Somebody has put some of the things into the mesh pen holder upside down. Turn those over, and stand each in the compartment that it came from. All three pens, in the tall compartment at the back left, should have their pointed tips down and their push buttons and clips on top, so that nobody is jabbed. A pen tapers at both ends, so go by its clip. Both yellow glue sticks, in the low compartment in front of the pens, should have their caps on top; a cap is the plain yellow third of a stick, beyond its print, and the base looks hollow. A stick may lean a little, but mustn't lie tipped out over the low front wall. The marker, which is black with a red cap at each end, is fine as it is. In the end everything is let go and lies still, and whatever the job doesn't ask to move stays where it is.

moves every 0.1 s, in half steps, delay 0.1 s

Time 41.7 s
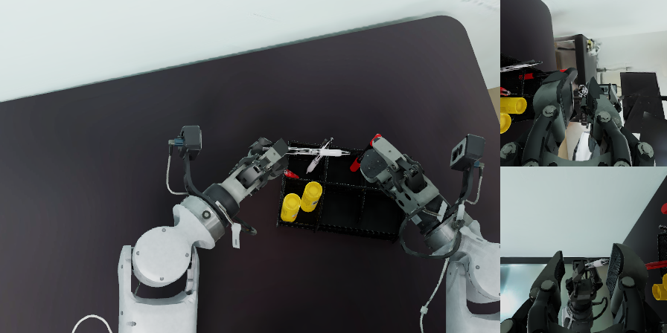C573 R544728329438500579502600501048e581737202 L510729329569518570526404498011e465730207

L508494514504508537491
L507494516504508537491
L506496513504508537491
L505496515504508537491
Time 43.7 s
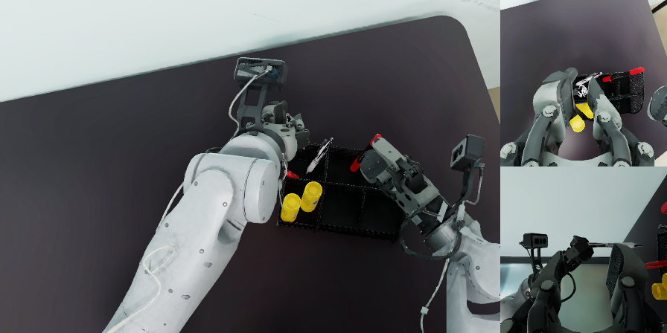C573 R544728329438500579502600501048e581737202 L514729340534571561594473480011e453710237

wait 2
L503512499
L504526498499502502491
L507554500496502507491
L510570503494502510491
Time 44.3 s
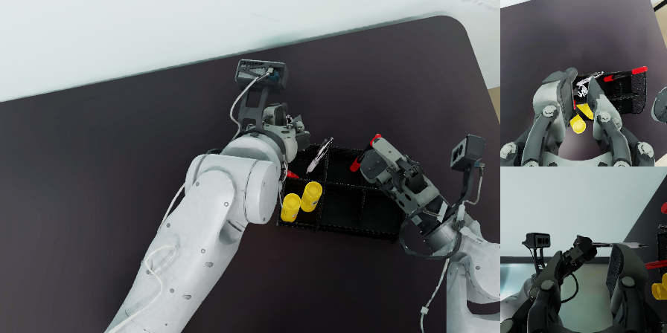C573 R544728329438500579502600501048e581737202 L514732340533572561594474480011e454710237

L510554499496502507491
L508552502496502507491
L510562506494502510491
L510558503494502510491
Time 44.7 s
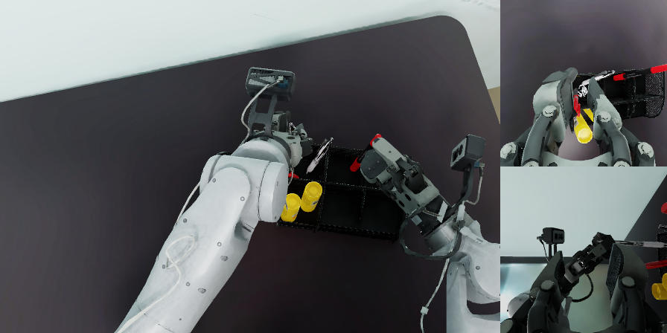C573 R544728329438500579502600501048e581737202 L516744341530576558595479479011e457711237

L510544503497502505491
L505540503498500503491
L503538502
L504532500498502503491
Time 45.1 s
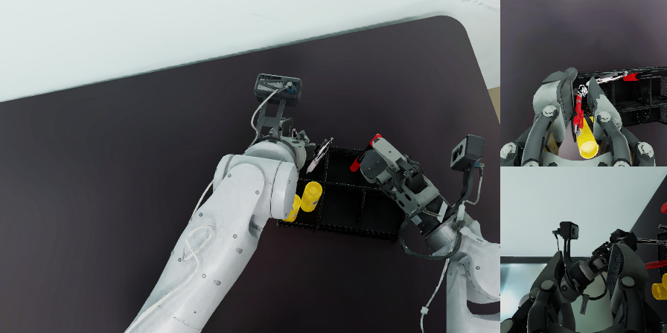C573 R544728329438500579502600501048e581737202 L517754342527579556596482479011e461710238

L503522499
L502516501
L502514501
L501516498
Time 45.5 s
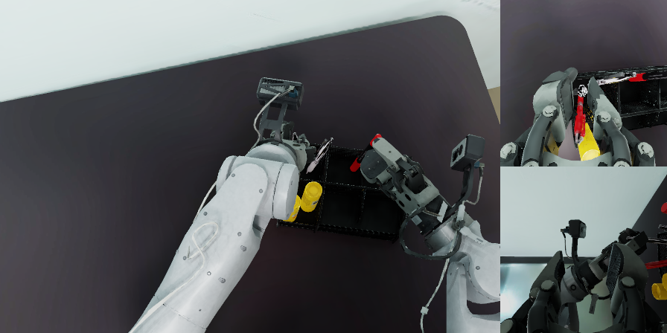C573 R544728329438500579502600501048e581737202 L518758342526580555596483479011e462710238

L501516498
L501516498
L503516499
L503512499
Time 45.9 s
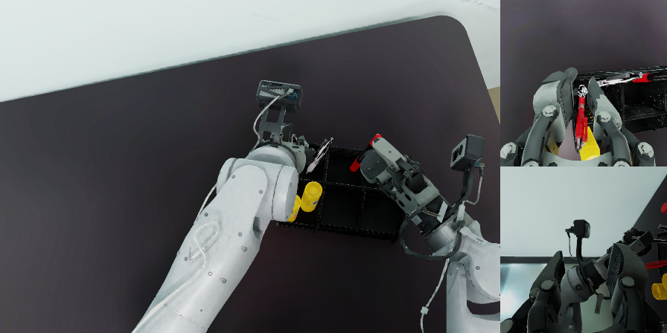C573 R544728329438500579502600501048e581737202 L517760342526579555596483479011e462711238

L501506498
hold
hold
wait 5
L500498500500500500519
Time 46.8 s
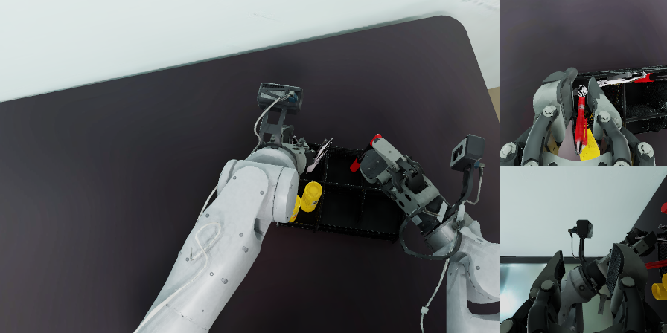C573 R544728329438500579502600501048e581737202 L518762342526580555596483479011e463711238

L500500500500500500519
L500500500500500500514
hold
hold
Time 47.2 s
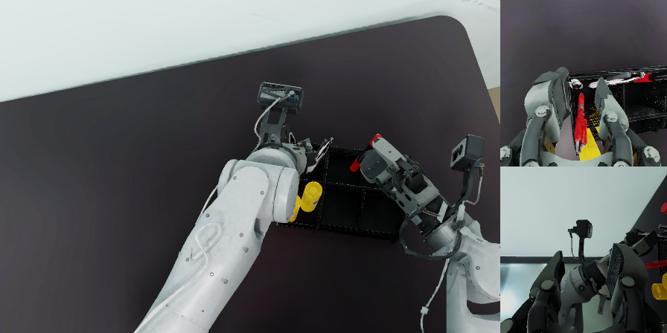C573 R544728329438500579502600501048e581737202 L518762342526579555596483479028e463711238

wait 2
L498482503
L494464506502500501500
L493444508511506502500
L493436503517510503500
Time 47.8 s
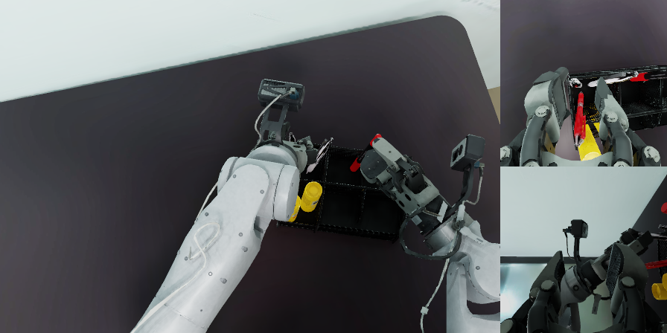C573 R544728329438500579502600501048e581737202 L518757342527579555596484477028e461711237

L494452471523514504500
L499470443527518505500
L499494455515512502500
L500500453511510502500
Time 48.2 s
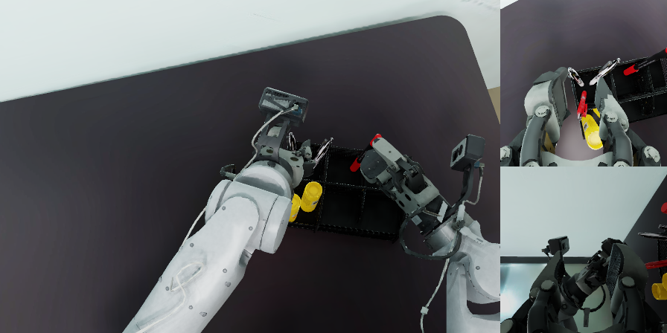C573 R544728329438500579502600501048e581737202 L517749336530570565594491466028e452715231

L499498446515510502500
L499506439512510503500
L500504449508508502500
L499500471506504501500e490514471
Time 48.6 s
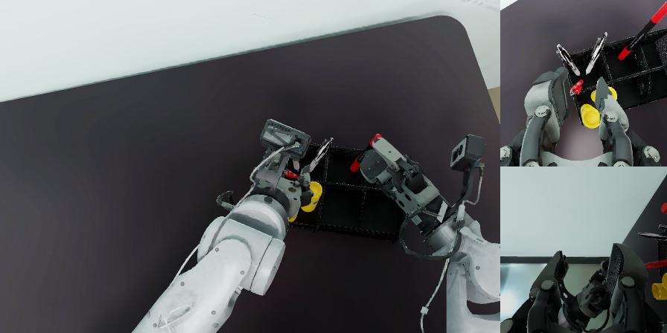C573 R544728329438500579502600501048e581737202 L517748326534565568591496459028e445719223

L499500478504502500500e495514474
L498500476505502499500
L497498477507504500500
L498502480
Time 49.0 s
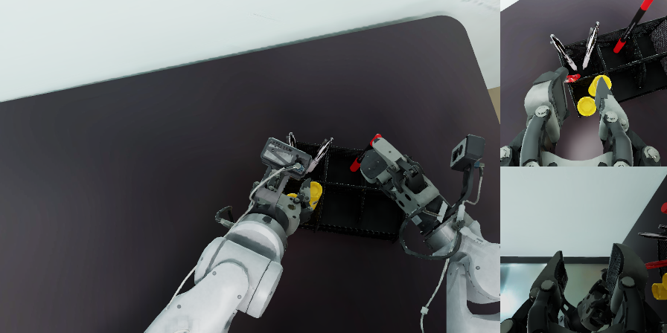C573 R544728329438500579502600501048e581737202 L517748321535562570590498457028e443721217

L500502484502502501500
L499500486503502502500
L498500487
L499500486503502499500
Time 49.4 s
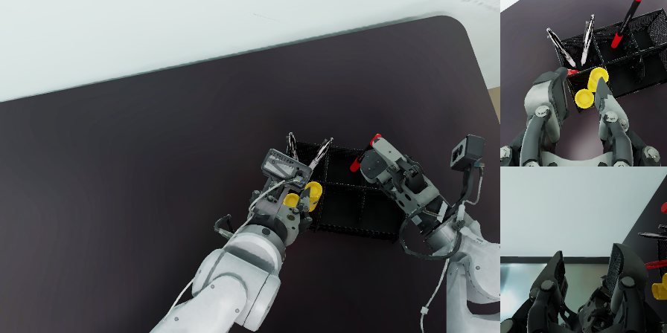C573 R544728329438500579502600501048e581737202 L517748318536560571589500455028e441722215

L499500490
L499502495
hold
hold
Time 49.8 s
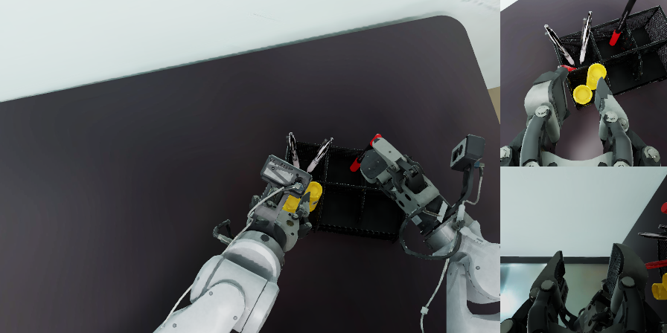C573 R544728329438500579502600501048e581737202 L517748316537560571589500454028e440722213

hold
L498522499502500501513
L498544499502500501513
L496540495497500501508
L497534498
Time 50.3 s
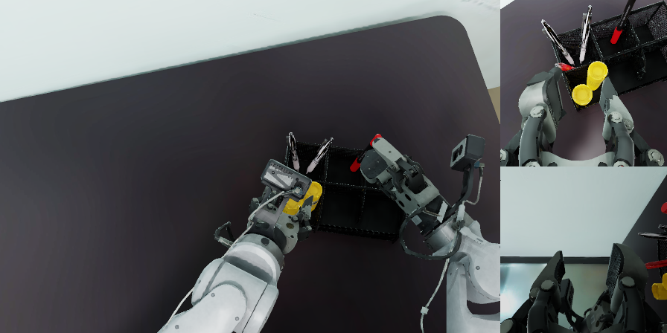C573 R544728329438500579502600501048e581737202 L517752316537558572589501454039e440723212

L500534500
L499540497
L502530497
L503516499
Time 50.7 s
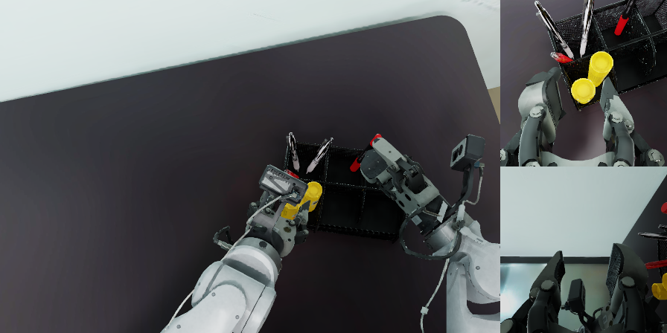C573 R544728329438500579502600501048e581737202 L516759316537559572589501454040e441724210

L503514499
L502514501
L502518501
L503516499
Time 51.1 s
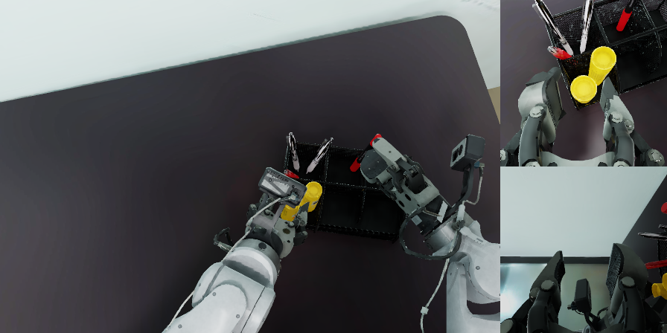C573 R544728329438500579502600501048e581737202 L516762316537559572589501454040e441724210

L503514499
L503514499
L503508499
L503504499
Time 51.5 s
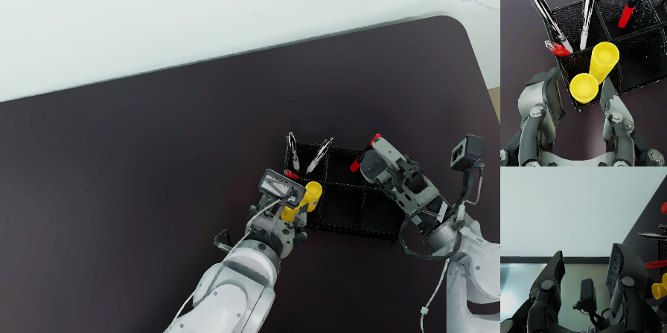C573 R544728329438500579502600501048e581737202 L516765316537559572589501454040e442725209

hold
hold
R500500500500500500516 L503500499500500500460
R500500500500500500516 L503500499500500500460
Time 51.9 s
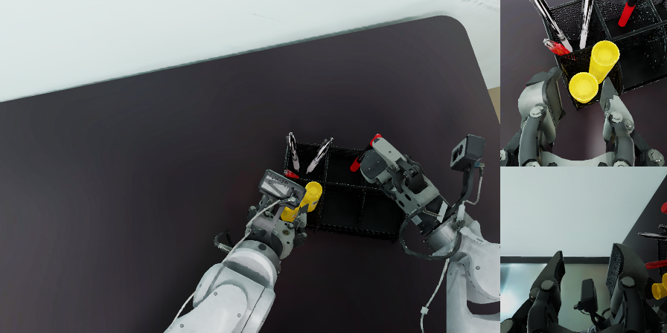C573 R544728329438500579502600501048e581737202 L516765316537559572589501454040e442725209

R500500500500500500510 L503500499500500500470
L502500501500500500470
L500500500500500500470
hold
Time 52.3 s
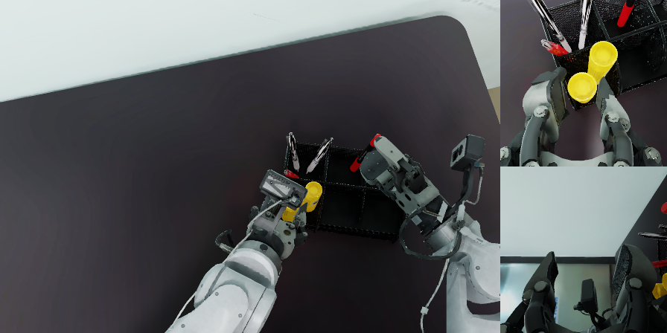C573 R544728329438500579502600501064e581737202 L517765316537559572589501454031e442725209

hold
L500482500
L502464501
L501438505501496498490
L499426506503492499490
L500448504
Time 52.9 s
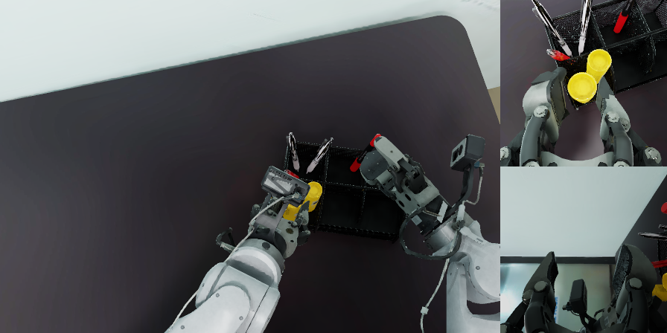C573 R544728329438500579502600501064e581737202 L517758315535560572590500456031e442724211

L501448503503492499490
L498436503500486500490
L506440506503494499490
L504440505503492499490
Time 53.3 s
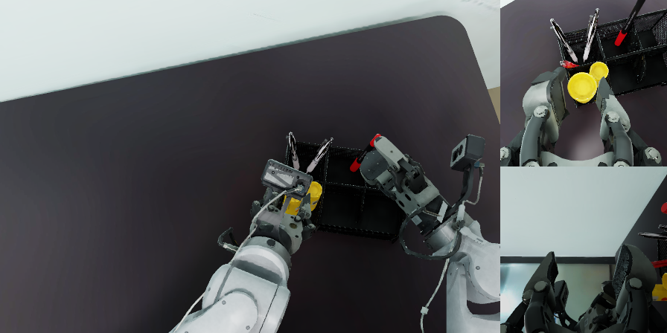C573 R544728329438500579502600501064e581737202 L517747315530560574593501462031e443723213

L499434502500486500490e518498517
L508440502504494498490e518500513
L502446504501492494490
L495444504500488493490
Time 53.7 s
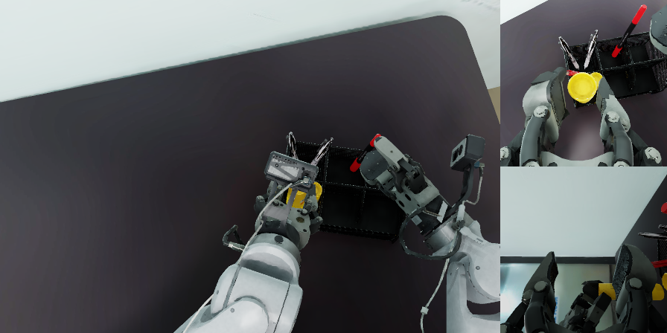C573 R544728329438500579502600501064e581737202 L517737316525560576595500469031e445723216

L499446509501490482490
L497466510499492474490
L492488509498492468490
L492494509498492464490
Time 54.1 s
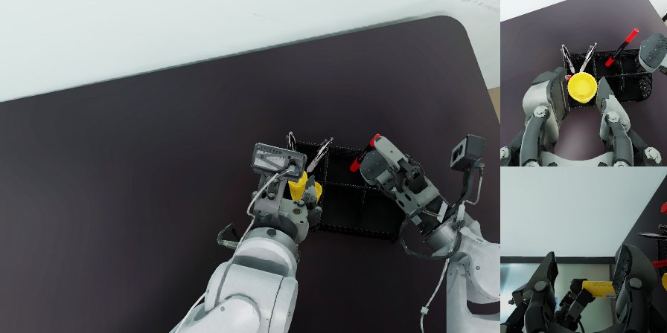C573 R544728329438500579502600501064e581737202 L516729317528557577596486475031e447724216

L490500508495494462490
L489500510495494462490
L486500512496492463490
L487502511495492465490
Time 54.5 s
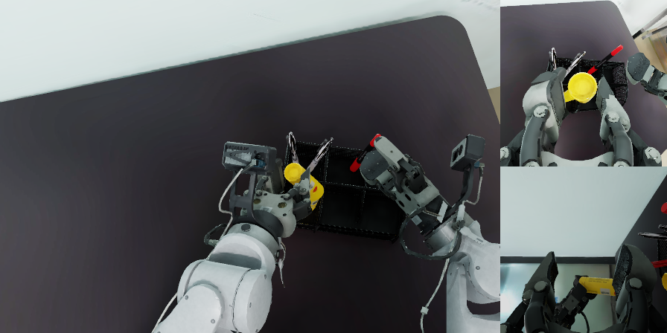C573 R544728329438500579502600501064e581737202 L515729319539551577591463479031e450727209

L487502511495492465490
L488500512496492463490
L488502512496492463490
L487502511494494464490
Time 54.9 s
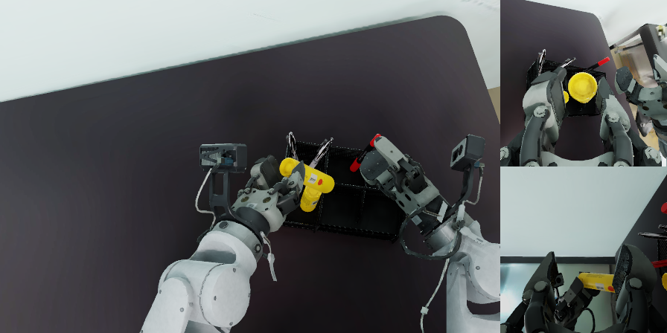C573 R544728329438500579502600501064e581737202 L513728321548540578576437485031e456730202

L487502511494494464490
L486500512496492463490e543508479
L489502510496492463490e545506480
L488502512495492462490
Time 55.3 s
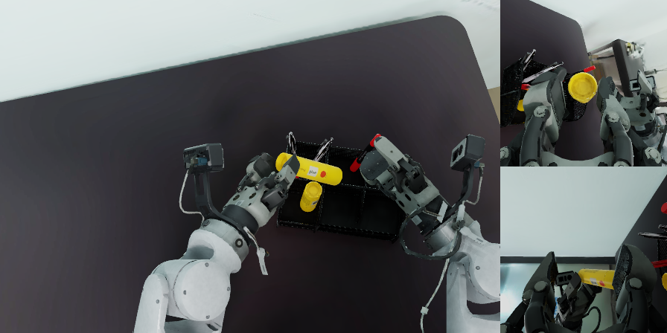C573 R544728329438500579502600501064e581737202 L512728323555529579557419490031e463732198

L487500511495492465490
L487500511495492465490
L488502512496494463490
L488502512496494463490
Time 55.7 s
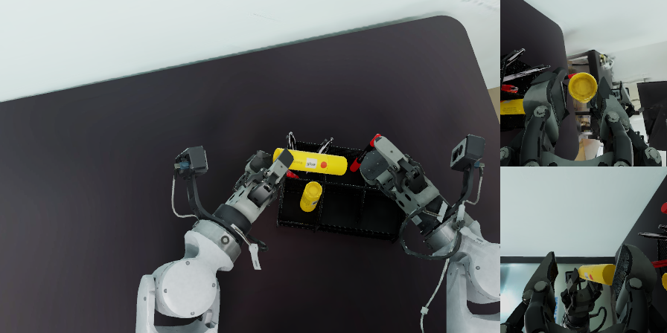C573 R544728329438500579502600501064e581737202 L510728325557516580534406494031e469732196

R493500500 L487502511495492465490
R484500500 L487500511495492465490
R468500499 L490500508496494472490
R459498499 L491502507497496482490e495500501
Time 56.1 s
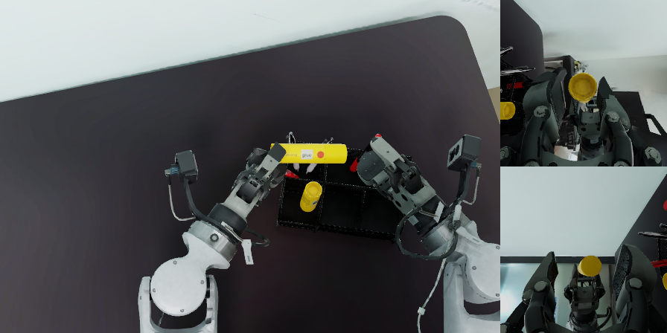C573 R543728329438501578503600501064e581737202 L509728327556505582512401498031e475732195

R460496497 L494500506499498486490e486502501
R470496499 L496502502500500493490
R477498500502498501500
R481498500
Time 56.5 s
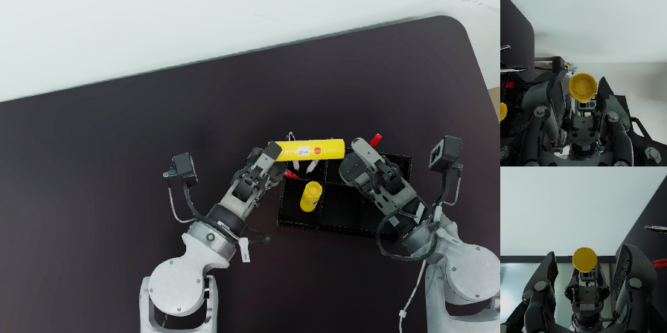C573 R535728329438500578502600501064e578737201 L508729328555500583501400500031e474732195

R483500501
R483500501 Le481502500
R484500500 Le478502501
R486500501
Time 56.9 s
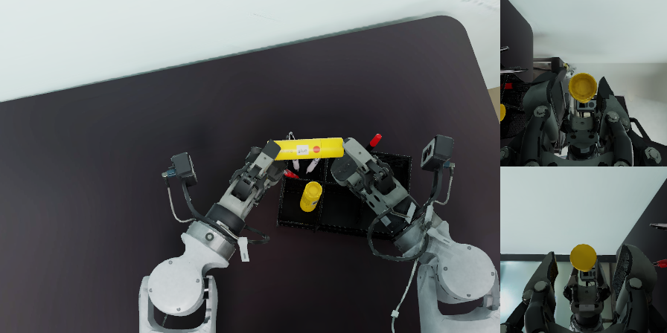C573 R532728329437500578503600502064e577737202 L507728328555500584500400500031e473732196

R486500501e507502504
R492500502e510502503
R496502500
hold
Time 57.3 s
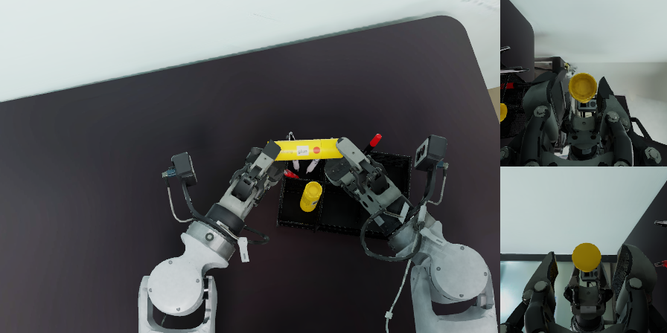C573 R530728329437500578502600502064e578737202 L507728328555500583501400500031e472732196

hold
hold
hold
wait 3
R499500502500500500460
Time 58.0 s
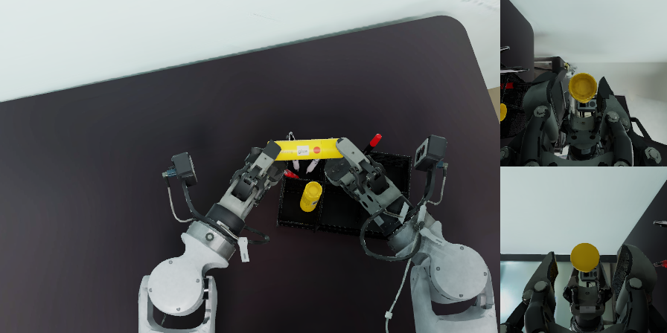C573 R530728329437500578502600502064e578737202 L507728328555500583500400500031e472732196

R496502502500500500460
R496500502500500500460
R497500501498498499468
R497500501498498499470
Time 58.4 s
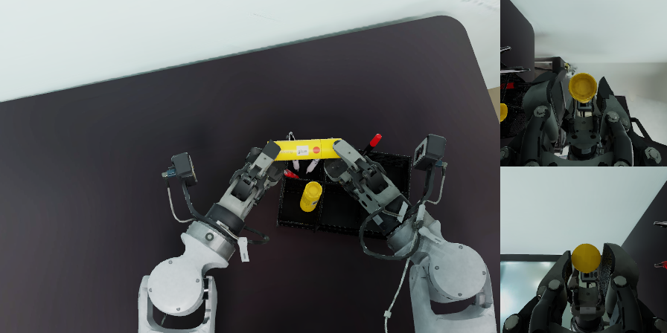C573 R529728329437500578502600502031e578737202 L507729328555500584501400500031e472732196

R498500499500500500470
R498500499500500500470
hold
L503498499500500500514
L503498499500500500510
